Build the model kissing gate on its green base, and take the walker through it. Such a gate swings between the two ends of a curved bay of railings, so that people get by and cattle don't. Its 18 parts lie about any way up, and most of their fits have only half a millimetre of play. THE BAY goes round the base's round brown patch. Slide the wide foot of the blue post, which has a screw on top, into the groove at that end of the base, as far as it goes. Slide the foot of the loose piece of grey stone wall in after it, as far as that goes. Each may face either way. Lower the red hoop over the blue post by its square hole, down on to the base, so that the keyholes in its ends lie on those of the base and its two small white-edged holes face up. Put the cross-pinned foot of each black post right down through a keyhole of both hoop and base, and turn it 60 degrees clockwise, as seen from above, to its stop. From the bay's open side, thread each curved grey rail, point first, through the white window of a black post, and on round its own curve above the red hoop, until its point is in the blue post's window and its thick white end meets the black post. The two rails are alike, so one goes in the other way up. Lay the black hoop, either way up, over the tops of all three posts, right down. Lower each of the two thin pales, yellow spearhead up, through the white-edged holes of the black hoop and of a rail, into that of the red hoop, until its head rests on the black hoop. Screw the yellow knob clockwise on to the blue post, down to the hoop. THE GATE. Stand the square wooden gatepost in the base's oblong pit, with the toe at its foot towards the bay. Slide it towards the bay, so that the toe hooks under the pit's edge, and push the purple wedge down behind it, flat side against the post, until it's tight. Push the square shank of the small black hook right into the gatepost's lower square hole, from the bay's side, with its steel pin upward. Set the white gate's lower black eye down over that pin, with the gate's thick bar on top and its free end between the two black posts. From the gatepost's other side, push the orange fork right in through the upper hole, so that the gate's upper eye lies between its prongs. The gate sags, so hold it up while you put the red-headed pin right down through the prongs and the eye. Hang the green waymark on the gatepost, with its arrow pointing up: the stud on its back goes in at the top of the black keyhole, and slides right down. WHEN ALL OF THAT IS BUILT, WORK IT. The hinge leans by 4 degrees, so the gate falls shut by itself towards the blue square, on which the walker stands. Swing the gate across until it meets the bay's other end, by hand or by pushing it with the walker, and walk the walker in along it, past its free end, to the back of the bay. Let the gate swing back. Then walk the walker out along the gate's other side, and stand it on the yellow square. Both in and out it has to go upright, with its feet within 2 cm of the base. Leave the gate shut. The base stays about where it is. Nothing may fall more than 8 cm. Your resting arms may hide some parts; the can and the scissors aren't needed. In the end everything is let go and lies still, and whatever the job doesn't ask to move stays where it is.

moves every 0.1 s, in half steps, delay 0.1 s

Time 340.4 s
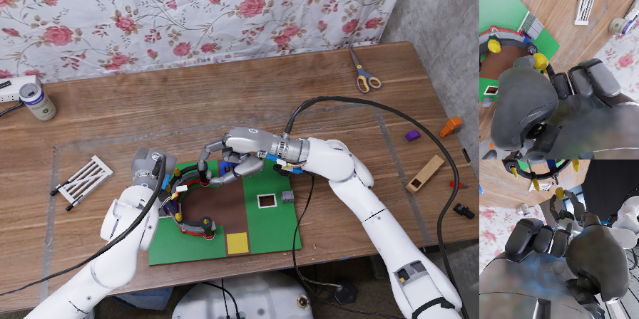C563 R483688338428557460562527427027e589692273 L454712340474597495479500598026e402675237

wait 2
L498504500
L498508498
L498512498502498500490
L498514498
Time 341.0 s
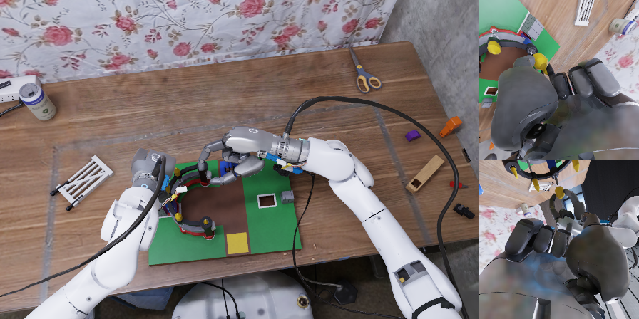C563 R483688338428557460562527427027e589692273 L453713340474596495478499598026e402675236

L501516496
L500514498
L500514500
L500516500
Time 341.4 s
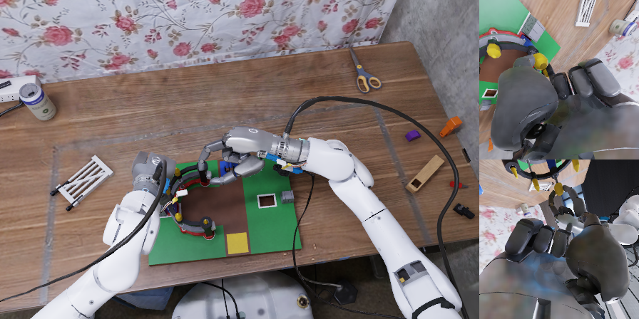C563 R483688338428557460562527427027e589692273 L453716340474596496478499598026e402676235

L502520498
L502522498
L502518498
L502512498
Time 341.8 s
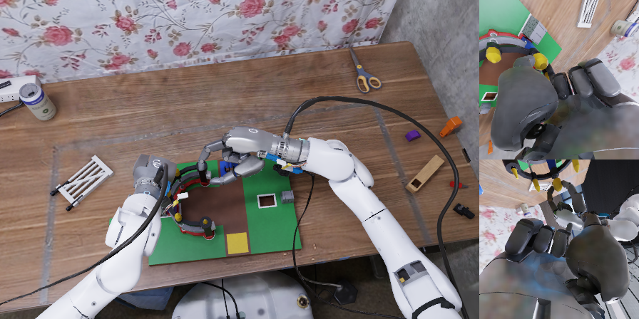C563 R483688338428557460562527427027e589692273 L453720340474596496478498598026e402677234

L502506500
L502506498
L502506498
L500506498
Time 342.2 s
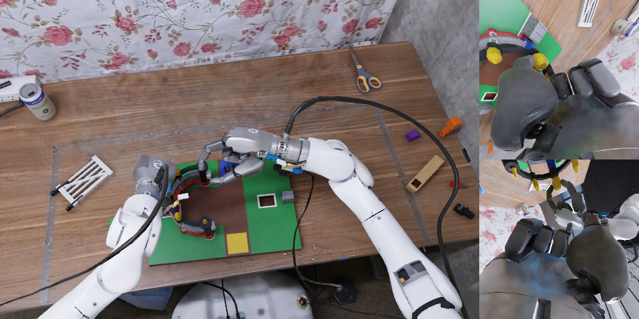C563 R483688338428557460562527427027e589692273 L453720340474597496478498598026e402676233

L501506496
L501506496
L500504498
L500504498
L500504498
L500504498
L500504498
L500504498
L500504498
L501504496498508500490
L499504496498516500490
L497504495500534500490
L497506495500550500490
L494506497498556502490
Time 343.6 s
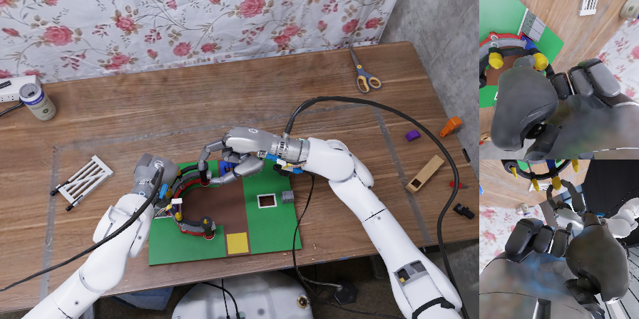C563 R483688338428557460562527427027e589692273 L453720340475597502497497600026e397671231

L492506497498556502490
L490506498498554502490
L490506498498554502490
L490506500500554502490
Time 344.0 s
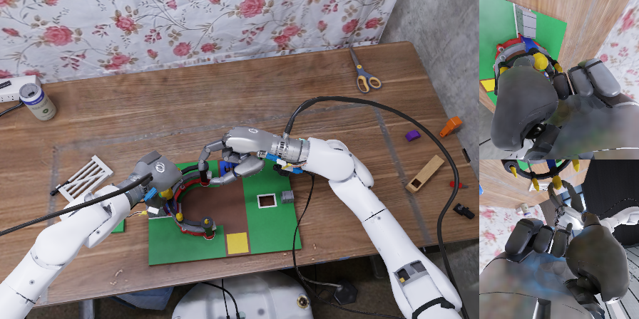C563 R483688338428557460562527427027e589692273 L454720340477597512538498593026e392660232

L490506500500554502490
L491506503498554502490
L489506502498556502490
L489506502498554502490
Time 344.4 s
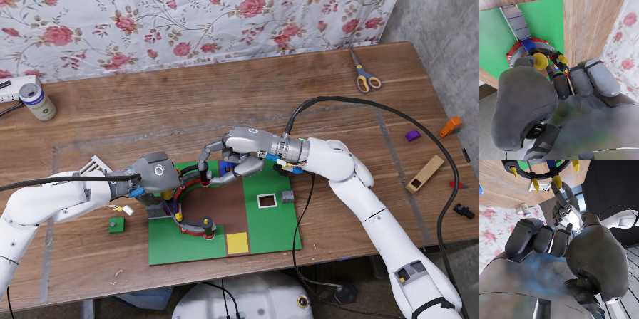C563 R483688338428557460562527427027e589692273 L454720339484597521572497570026e394658244

L489506502497552504490
L492506501497544504490
L494506499498536502490
L494506499498524502490e508458540
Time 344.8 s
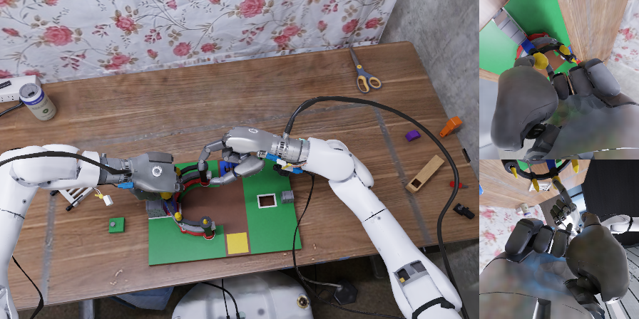C563 R483688338428557460562527427027e589692273 L453720340493596525592497540026e399654259

L494508499497514504490e502460527
L492508499499508506490
L494508499
L494508499
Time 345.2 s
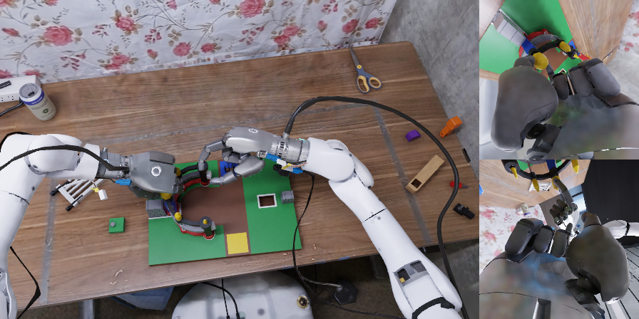C563 R483688338428557460562527427027e589692273 L453720340495597525595497531026e400649264

L494508499
L494508499
L494506499
L494506499
L494508499
L494508499
L494508499
L494506499
L494506499
L494508499
L494508499500500502521
L494506499500500502521
L494508499499500504515
